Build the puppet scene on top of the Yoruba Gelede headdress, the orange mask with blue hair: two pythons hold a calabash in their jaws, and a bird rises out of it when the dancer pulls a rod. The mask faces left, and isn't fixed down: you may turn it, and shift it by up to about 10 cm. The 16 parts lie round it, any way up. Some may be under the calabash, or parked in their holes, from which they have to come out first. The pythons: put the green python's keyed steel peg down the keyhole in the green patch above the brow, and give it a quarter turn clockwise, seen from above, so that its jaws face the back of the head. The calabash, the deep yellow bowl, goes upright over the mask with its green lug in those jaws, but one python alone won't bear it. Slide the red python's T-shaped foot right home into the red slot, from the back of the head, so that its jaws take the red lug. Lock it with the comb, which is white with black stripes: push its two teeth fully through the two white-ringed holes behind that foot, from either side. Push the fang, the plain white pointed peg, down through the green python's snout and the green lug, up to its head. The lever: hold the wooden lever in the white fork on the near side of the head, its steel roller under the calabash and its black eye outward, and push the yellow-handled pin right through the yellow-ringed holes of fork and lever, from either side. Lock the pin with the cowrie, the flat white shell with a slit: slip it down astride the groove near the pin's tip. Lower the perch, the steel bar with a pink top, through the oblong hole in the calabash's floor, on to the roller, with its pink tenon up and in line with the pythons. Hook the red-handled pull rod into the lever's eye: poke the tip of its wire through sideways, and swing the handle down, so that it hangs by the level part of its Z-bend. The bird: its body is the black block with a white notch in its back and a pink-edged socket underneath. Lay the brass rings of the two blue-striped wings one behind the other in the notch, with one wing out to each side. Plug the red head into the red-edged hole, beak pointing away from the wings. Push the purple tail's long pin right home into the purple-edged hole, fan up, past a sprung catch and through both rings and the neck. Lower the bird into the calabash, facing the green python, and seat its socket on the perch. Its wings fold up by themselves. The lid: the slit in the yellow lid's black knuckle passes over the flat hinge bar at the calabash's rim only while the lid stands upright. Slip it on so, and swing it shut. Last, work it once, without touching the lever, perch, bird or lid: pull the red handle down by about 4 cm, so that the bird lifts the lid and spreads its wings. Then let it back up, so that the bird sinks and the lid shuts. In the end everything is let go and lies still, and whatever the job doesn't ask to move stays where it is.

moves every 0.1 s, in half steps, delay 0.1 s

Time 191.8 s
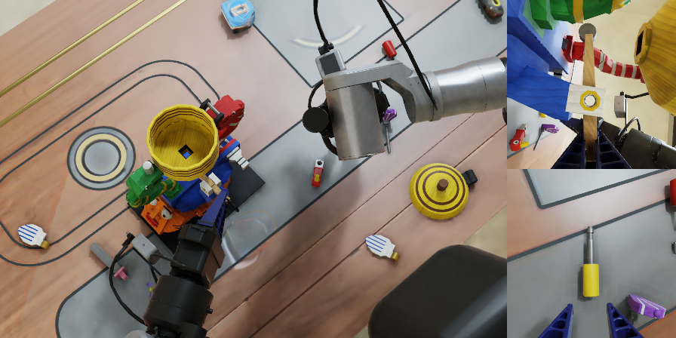C569 R546789385511588546592474528029e600717359 L491769344530508595488401512010e454750214

R499506496
hold
hold
hold
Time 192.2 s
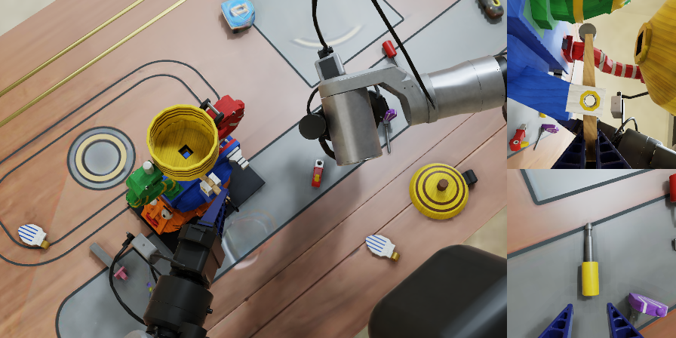C569 R546790385512588547592473528029e598715359 L491769344530508595488401512010e454750214

R502510506
R504522511
R510530516500500500500
R510528516
R509522514500500500500
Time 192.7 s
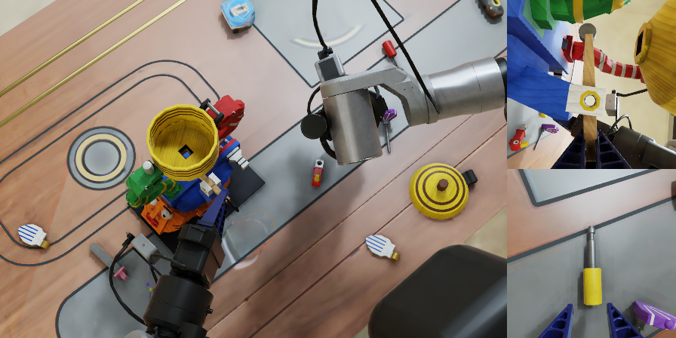C569 R547794387511588547592473528029e599716359 L491769344530508595488401512010e454750214

R506518511e504496501
R505514509e503494501
R503510509
R503510508
